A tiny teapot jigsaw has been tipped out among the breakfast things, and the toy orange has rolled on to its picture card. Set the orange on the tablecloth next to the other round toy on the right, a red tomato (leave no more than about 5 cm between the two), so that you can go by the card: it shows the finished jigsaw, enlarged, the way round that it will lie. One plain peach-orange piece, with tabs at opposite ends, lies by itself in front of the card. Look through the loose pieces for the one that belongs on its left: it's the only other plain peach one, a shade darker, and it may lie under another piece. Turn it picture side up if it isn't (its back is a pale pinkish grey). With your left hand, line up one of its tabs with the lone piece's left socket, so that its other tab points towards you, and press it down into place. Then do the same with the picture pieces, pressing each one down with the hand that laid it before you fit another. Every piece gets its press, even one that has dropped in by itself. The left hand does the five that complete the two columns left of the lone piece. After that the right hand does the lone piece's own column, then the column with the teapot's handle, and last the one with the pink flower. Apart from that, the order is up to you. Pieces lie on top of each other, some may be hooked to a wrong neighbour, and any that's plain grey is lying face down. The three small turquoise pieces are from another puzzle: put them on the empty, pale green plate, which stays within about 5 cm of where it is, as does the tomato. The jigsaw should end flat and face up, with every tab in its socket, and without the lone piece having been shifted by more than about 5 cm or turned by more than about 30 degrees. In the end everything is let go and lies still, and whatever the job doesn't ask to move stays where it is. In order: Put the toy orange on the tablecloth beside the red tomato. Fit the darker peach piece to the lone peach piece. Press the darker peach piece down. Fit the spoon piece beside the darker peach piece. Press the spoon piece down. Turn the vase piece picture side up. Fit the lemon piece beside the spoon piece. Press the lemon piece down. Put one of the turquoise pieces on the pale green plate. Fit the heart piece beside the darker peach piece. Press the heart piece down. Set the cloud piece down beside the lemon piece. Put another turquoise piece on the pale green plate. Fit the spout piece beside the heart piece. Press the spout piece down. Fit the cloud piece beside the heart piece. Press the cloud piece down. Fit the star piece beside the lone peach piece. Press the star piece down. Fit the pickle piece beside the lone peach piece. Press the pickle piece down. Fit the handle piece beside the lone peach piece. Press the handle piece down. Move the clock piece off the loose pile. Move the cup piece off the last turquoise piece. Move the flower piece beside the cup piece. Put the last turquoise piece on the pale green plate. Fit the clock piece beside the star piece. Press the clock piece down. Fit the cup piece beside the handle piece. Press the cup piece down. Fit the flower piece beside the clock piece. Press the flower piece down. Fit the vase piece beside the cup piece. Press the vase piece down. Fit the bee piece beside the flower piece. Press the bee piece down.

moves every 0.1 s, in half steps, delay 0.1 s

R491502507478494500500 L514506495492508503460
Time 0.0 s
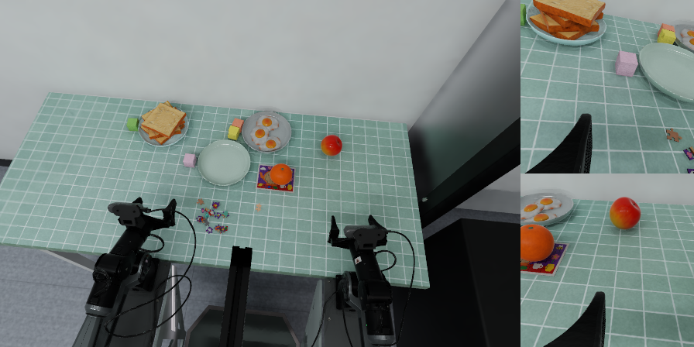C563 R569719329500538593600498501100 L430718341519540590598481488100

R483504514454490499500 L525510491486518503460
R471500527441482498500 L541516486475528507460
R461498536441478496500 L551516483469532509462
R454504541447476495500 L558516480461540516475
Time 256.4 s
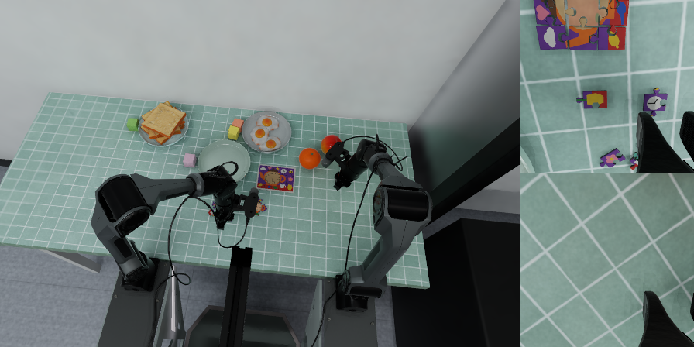C563 R572742369491599511566498575029 L480743339500600499482499402024

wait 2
L489496507500516500500
L479492514500534500500
L462490524500560502500
L447494531500578502500
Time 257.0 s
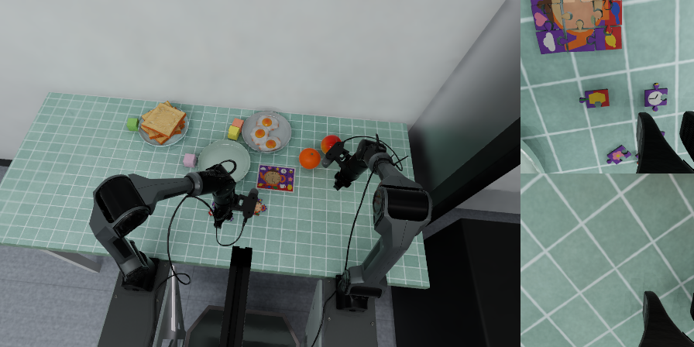C563 R572742369491599511566498575029 L479742340500600500470500405024

L439500534500590504500
L435506533500594504500
L442510528500582504500
L452514523500568502500
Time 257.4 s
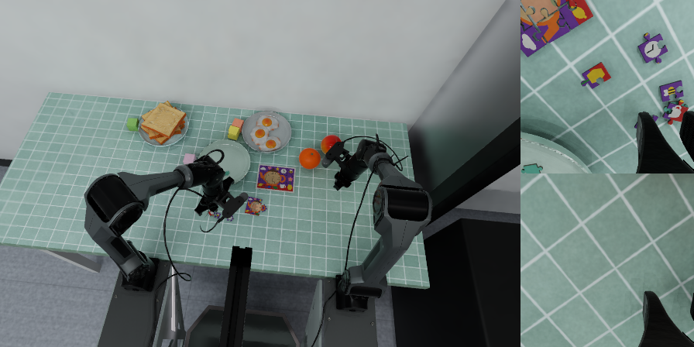C563 R572742369491599511566498575029 L472741345500600500434500425024

L471518509500540500500
L486524497500520500500
L493524493
L495524490
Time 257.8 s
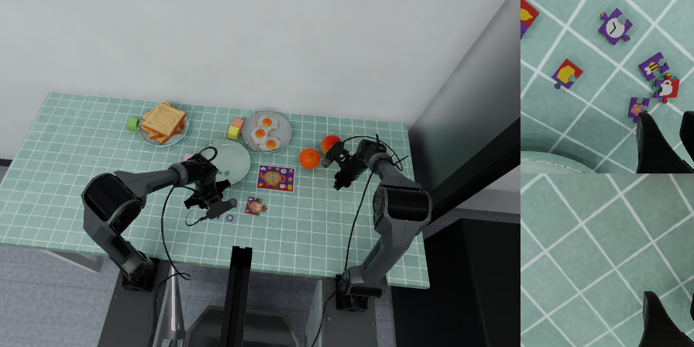C563 R572742369491599511566498575029 L466743347499600499415499448024

L495518494
L498514496
L498512496
L498510496
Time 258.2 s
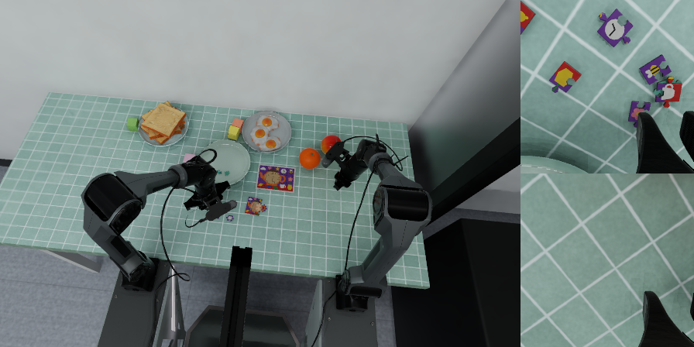C563 R572742369491599511566498575029 L466744347500600500415500448024

L498510496
L498510496
L498510496
L498508498
L498506498
hold
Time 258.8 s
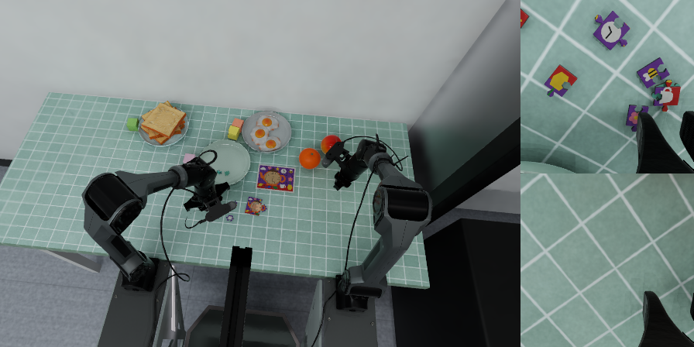C563 R572742369491599511566498575029 L466745346499600500415499448024

hold
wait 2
L500506496
L499510494
L499510492
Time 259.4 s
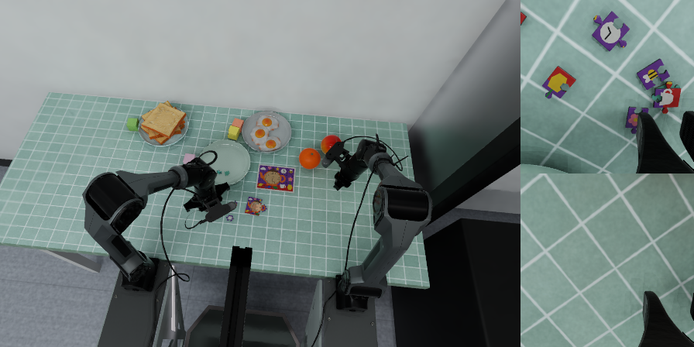C563 R572742369491599511566498575029 L466746346499600500415499448024

L499510494
L499512492
L499512492
L501510492
